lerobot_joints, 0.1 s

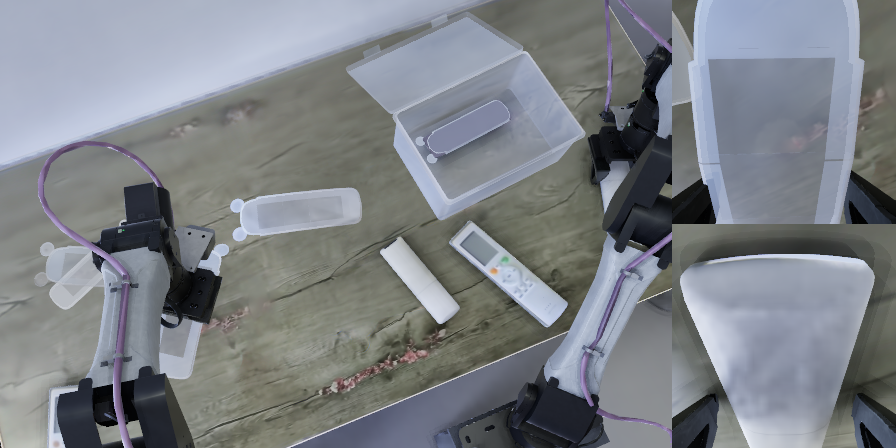R joints -45 148 126 -81 6 -22, 295 -549 14, -25 10 -96, -37 -93 0, 70. L joints -11 112 80 -60 1 24, 343 164 71, -5 0 -100, -56 -83 3, 62. Camera 72 38 1047, 29 -12 -95, -37 -93 0
{"right_j1.pos": -45.1, "right_j2.pos": 148.4, "right_j3.pos": 125.7, "right_j4.pos": -81.5, "right_j5.pos": 5.9, "right_j6.pos": -22.5, "right_grip.pos": 78, "left_j1.pos": -10.5, "left_j2.pos": 112.5, "left_j3.pos": 80.1, "left_j4.pos": -60.3, "left_j5.pos": 0.7, "left_j6.pos": 23.9, "left_grip.pos": 69}

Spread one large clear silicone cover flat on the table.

{"right_j1.pos": -45.0, "right_j2.pos": 149.7, "right_j3.pos": 125.9, "right_j4.pos": -80.8, "right_j5.pos": 5.9, "right_j6.pos": -22.9, "right_grip.pos": 78, "left_j1.pos": -14.0, "left_j2.pos": 107.7, "left_j3.pos": 75.3, "left_j4.pos": -58.3, "left_j5.pos": -0.1, "left_j6.pos": 4.9, "left_grip.pos": 65}
